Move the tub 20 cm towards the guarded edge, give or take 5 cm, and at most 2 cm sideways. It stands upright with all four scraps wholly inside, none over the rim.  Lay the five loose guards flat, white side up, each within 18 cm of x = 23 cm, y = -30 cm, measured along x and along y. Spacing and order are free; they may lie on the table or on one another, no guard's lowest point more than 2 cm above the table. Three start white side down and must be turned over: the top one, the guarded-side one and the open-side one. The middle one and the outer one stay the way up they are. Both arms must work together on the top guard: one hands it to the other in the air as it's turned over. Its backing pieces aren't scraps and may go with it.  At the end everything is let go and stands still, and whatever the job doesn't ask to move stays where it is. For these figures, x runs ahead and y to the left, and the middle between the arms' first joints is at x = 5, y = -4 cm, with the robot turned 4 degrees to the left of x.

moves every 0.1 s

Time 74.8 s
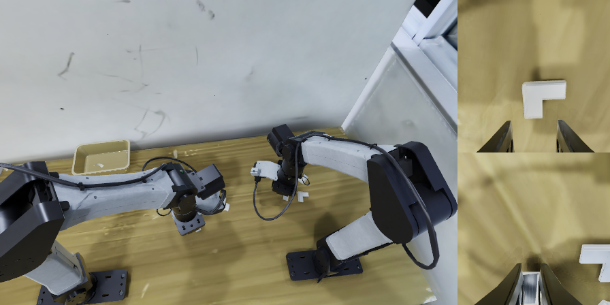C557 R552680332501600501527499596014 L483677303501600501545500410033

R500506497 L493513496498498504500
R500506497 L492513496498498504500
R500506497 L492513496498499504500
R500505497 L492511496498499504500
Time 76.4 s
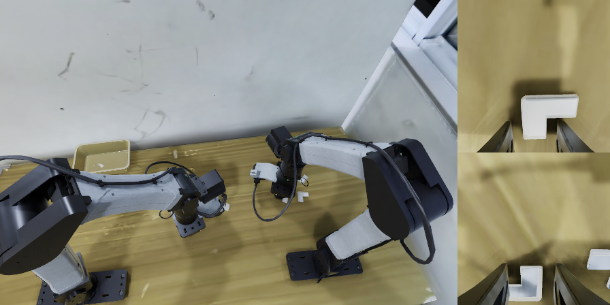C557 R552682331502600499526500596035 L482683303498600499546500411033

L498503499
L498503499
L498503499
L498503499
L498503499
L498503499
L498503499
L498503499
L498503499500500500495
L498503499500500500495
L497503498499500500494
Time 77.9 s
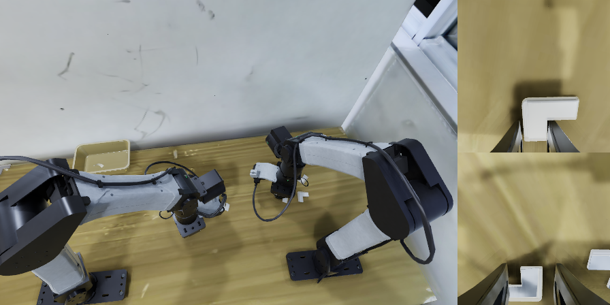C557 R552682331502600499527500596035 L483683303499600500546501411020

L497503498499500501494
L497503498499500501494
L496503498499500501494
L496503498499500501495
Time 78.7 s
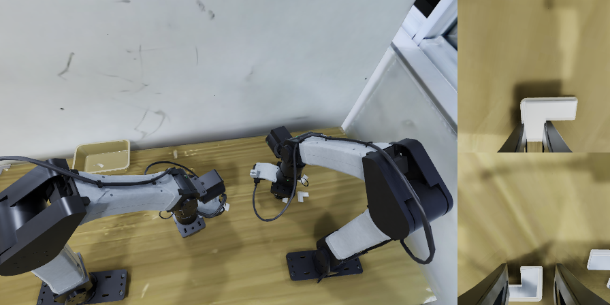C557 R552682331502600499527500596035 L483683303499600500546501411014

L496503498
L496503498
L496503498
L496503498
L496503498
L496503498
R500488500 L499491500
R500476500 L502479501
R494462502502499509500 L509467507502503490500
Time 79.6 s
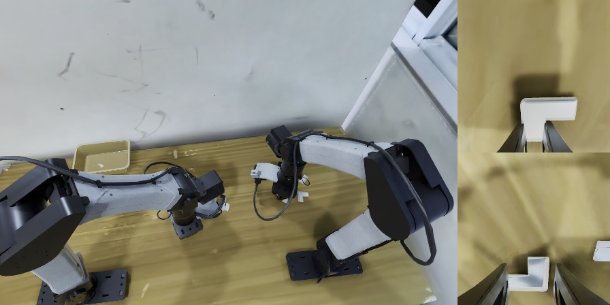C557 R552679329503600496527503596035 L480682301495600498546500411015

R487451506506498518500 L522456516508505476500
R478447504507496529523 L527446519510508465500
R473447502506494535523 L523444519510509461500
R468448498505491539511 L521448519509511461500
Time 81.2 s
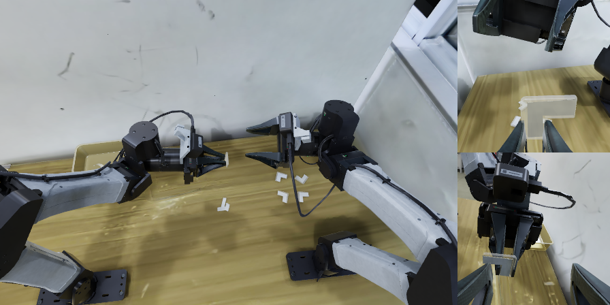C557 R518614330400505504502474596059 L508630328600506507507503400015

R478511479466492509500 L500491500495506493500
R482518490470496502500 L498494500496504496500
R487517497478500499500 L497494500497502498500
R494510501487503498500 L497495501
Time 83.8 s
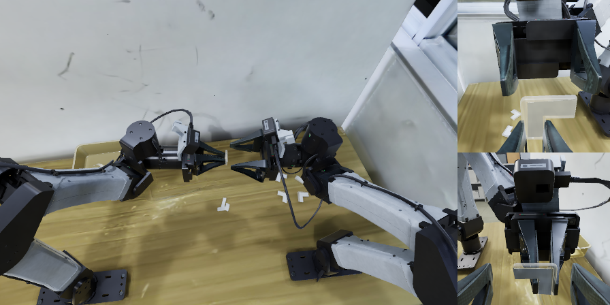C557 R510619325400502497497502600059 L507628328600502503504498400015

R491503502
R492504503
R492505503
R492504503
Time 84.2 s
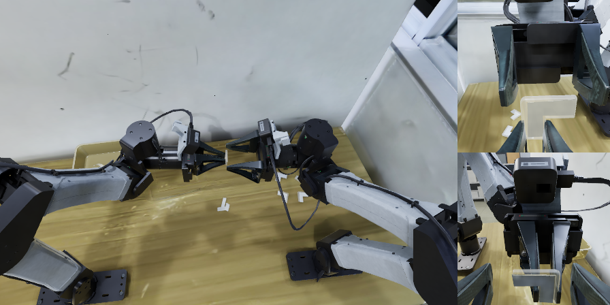C557 R507620325400502497497502600059 L507628328600502503504498400015

R494504503
R496503502
R498502502
R498502502
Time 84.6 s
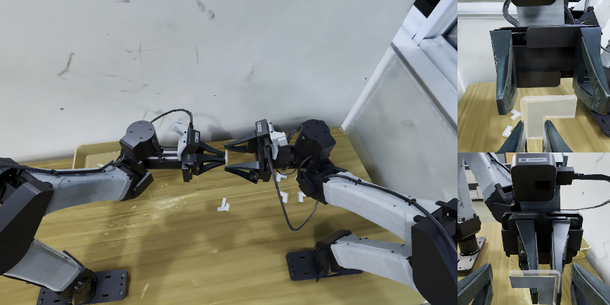C557 R507621325400502498498502600059 L507628328600502503504498400015

R498501502
R498501502
R498501501
hold
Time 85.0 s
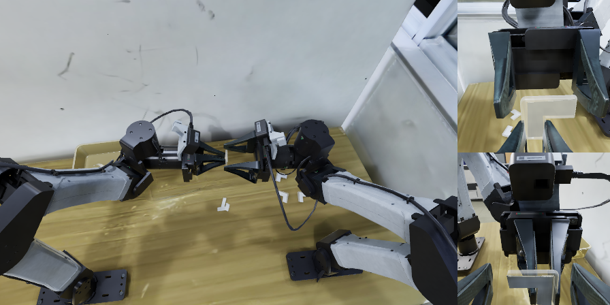C557 R506621325400502498498502600059 L507628328600502503504498400015

hold
hold
hold
R500499500500499500495
R500499500500499500495
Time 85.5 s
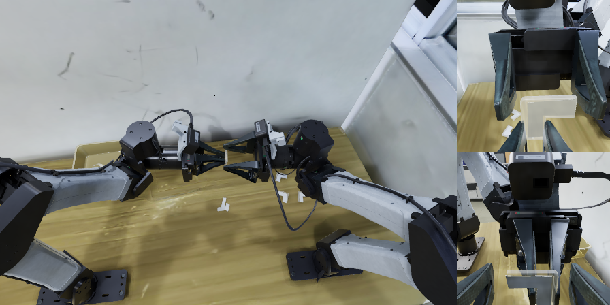C557 R506621325400502498498502600055 L507628328600502503504498400015

R500499500500499501492
R500498500501499501492
R501500500500500500492
R501500499500500500492
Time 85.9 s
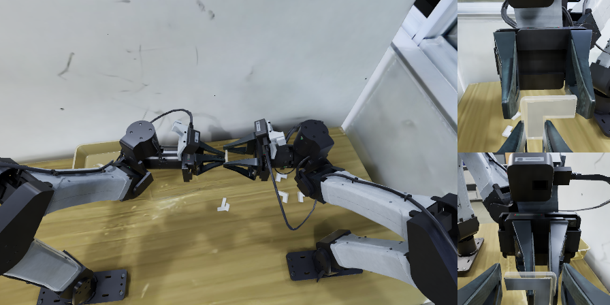C557 R506621326400501498498501600044 L507628328600502503504498400015

R501500499500500500492
R501500499500500500492
R501500500500500500492
R501500499500500500492
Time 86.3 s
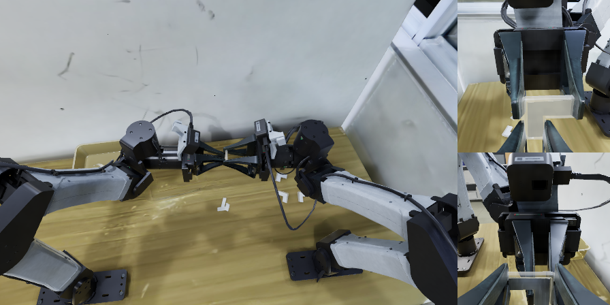C557 R506621326400501498498502600034 L507628328600502503503498400015

R501500499500500500492
R501500499500500500495
R501500499500500500495
R501500499500499500506
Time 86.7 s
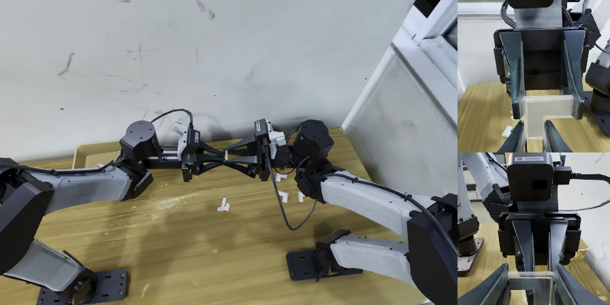C557 R506621326400501498498502600034 L507628328600502503503498400015

hold
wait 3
L500501500500500500514
L500501500500500500513
L500501500500500500507
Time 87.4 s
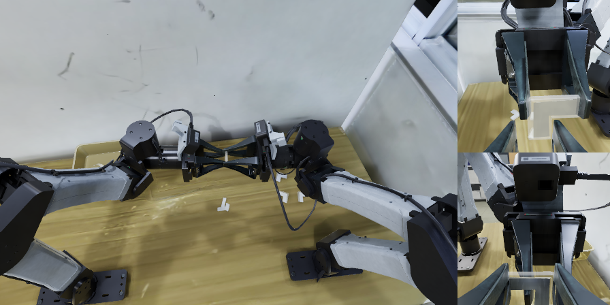C557 R506621324400501496496502600034 L507628328600502503503498400027

R499500502
R499500503
R500500503
R500500504
R499500503
R510500503500502499500 L488501500
R520500503500502498500 L476501499
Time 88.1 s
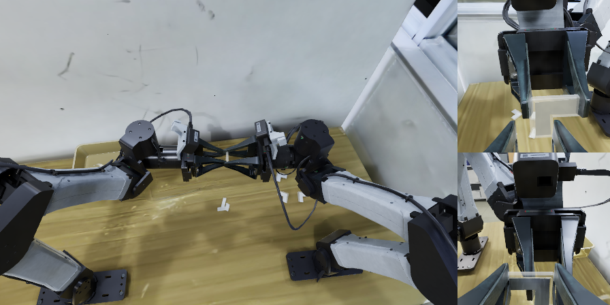C557 R508621325400503498498504600034 L506627329600502505505498400027

R530504504502501488500 L457505497500501509500
R534509502504499480500 L445510492499503519500
R528505508518495477500 L436508488506505526500
R520501518532490478500 L436498491518509527500
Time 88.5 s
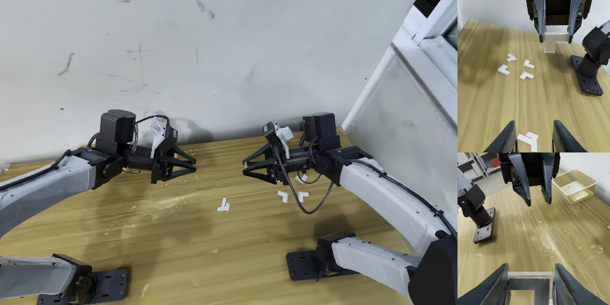C557 R519631324405531496505530595033 L486636326595532503512473405027

R515517526533489474500 L437496497527513527500
R515531529528491470500 L434505501527515531500
R516537530522493467500 L430516506525515536500
R517539530517494464500 L428525508521514539500
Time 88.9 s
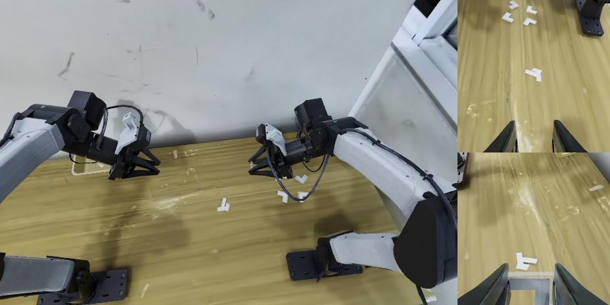C557 R524641330420560495504513599033 L464635324579561500511486402027

R517541528512495463500 L426529506515513541500
R517541527510496462500 L423530503509511542500
R518541527508497462500 L421530501504509543500
R519541527507498461500 L420530499500507543500
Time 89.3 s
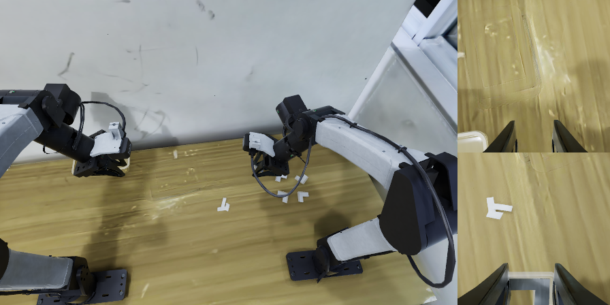C557 R529656336450587495503507600034 L440642325548588503507500400027

R519541527506499461500 L425527497498505540500
R519541526505500461500 L430524496497504537500
R516538522504501465500 L443519495496503531500
R513535519504502468500 L453516494496502525500
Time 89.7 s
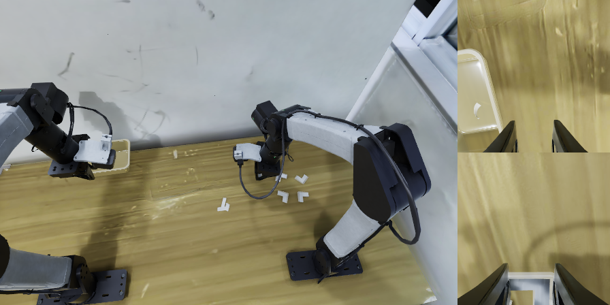C557 R534672341487599495503505600034 L421647325513599503504502400027

R508530515505502479500 L467514494495501518500
R503526513505501489500 L476513492495501512500
R500519510504501495500 L486512493495501507500
R501518501501500497500 L492511493495501503500
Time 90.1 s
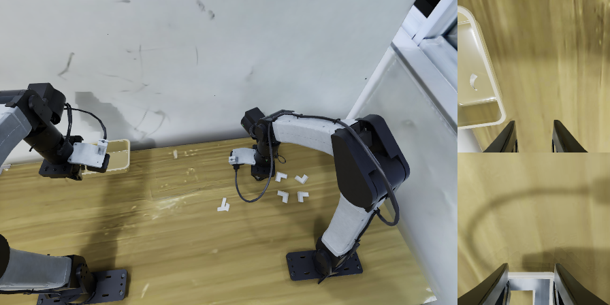C557 R536679344500600500505500600034 L413648325500600502503502400027

R500514498 L497509493496501501500
R499509497 L499509494496501500500
R498506498 L500509494496500500500
R497506498 L500509494496500499500
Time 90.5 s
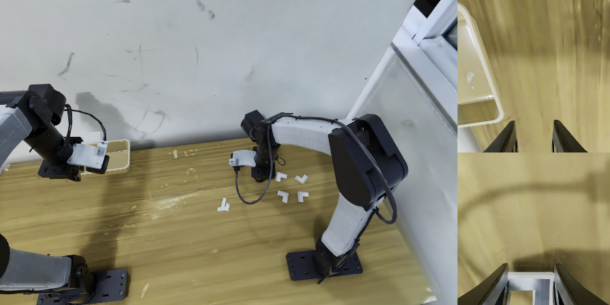C557 R536680344501600500505500600034 L413649324499600501503501400027

R497505499 L500507495497500499500
R497505499 L500505498
R498504499 L501503499
R498503499 L501502500
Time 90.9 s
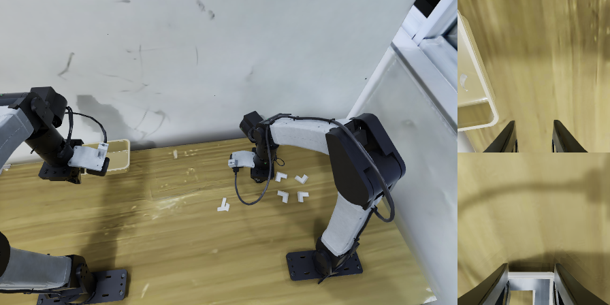C557 R536681344502600499505501600034 L413650324499600499503499400027

hold
hold
hold
hold
R500500500499500500522
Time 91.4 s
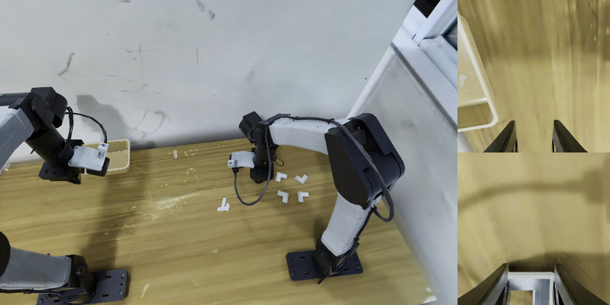C557 R536682343502600499504501600039 L413650324499600499503499400027

R500500500499500500522
R500500500500500500512
hold
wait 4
R500489501
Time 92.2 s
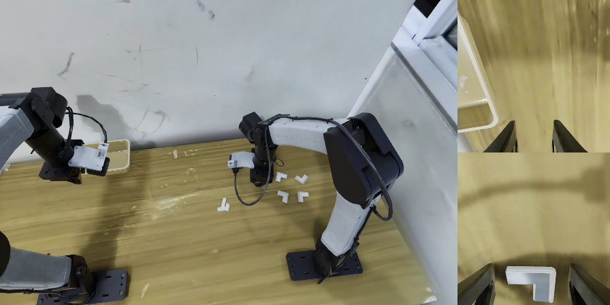C557 R536682343502600499504501600055 L413650324500600499503499400027

R500480501
R500463502
R498447507504500503500
R506438508506500504500
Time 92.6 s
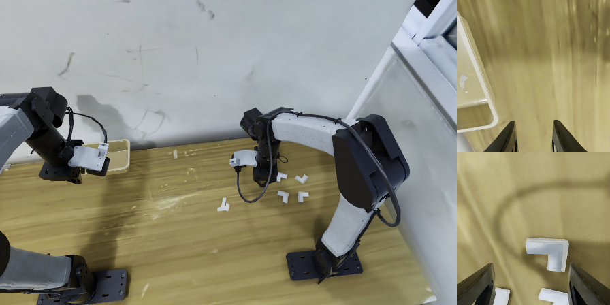C557 R538673340505600494504506600055 L413650324500600499503499400027

R517438505507500504500
R526447500506499504500
R529454500506498504500
R524463501505498503500
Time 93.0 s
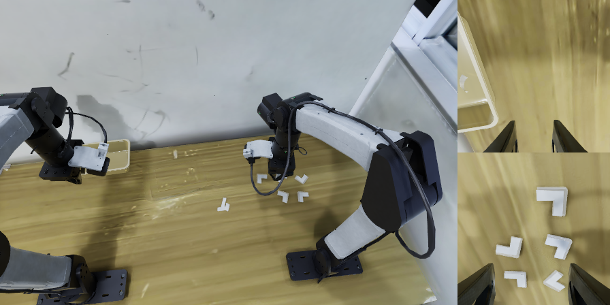C557 R546659337503600496506504600055 L413650324500600499503499400027

R519469502504497503500
R512476504504497502500
R509480505504497502500
R504484506504498502500
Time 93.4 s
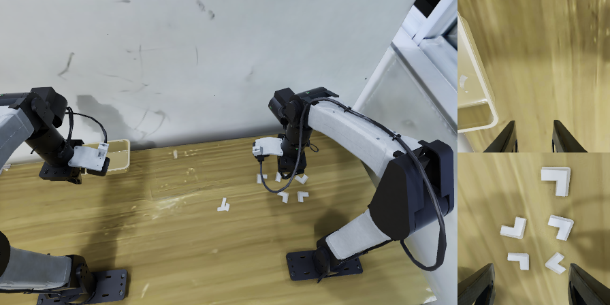C557 R550654337503600495504505600055 L413650324500600499503499400027

R503486506504499502500
R501488506504499502500
R501488506504499502500
R501488506504499502500
R501488506504500502500
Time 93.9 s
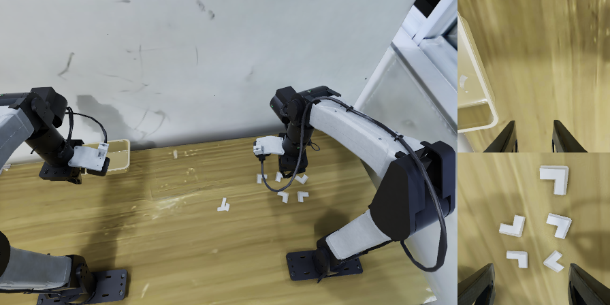C557 R550653337503600497504503600055 L413650324500600499503499400027

R501490505504500502500
R501494503
R501498501
hold
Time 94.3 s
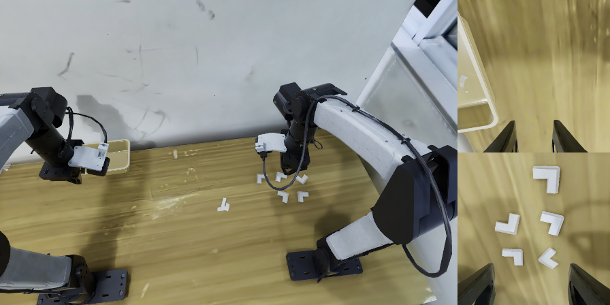C557 R551651338501600499503501600055 L413650324500600499503499400027

hold
hold
R509500502500504500500 L511502500500496500500
R518500504500508500500 L522505500500491500500
R533500506500515500500 L540508499499483500500
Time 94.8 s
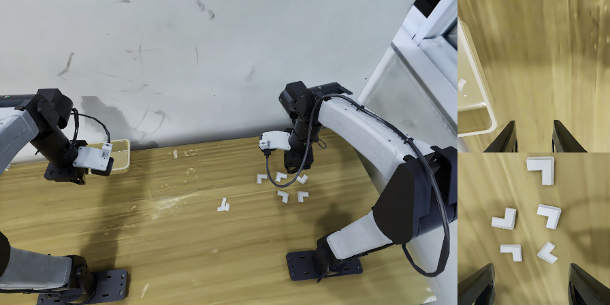C557 R555651340501600500510500600055 L417652324500600498506498400027

R543501506500519500500 L554509499500477500500
R547502505499521500500 L564510499500470500500
R545504504498520500500 L568512498500465500500
R535505502497516500500 L570513498500461500500
